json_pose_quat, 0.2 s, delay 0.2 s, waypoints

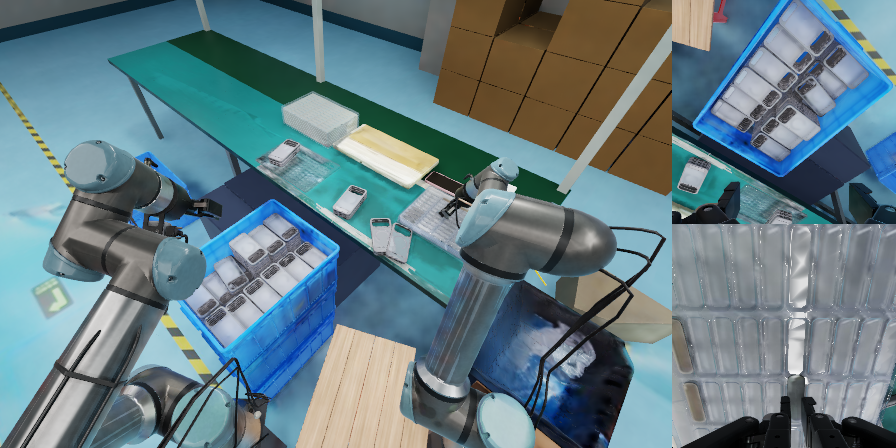R 709 -353 75, 28 32 -91, -76 65 0, 13. L 373 361 416, 49 -1 -87, 2 100 0, 88. Camera -118 20 960, 65 3 -76, 3 -100 -1
{"right": {"position": [0.709, -0.353, 0.075], "rotation": [0.197, -0.408, 0.887, 0.091], "gripper": 0.013}, "left": {"position": [0.373, 0.361, 0.416], "rotation": [0.254, 0.007, 0.967, -0.003], "gripper": 0.088}}

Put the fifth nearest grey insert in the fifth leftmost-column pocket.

{"right": {"position": [0.770, -0.281, 0.067], "rotation": [0.199, -0.408, 0.886, 0.089], "gripper": 0.000}}
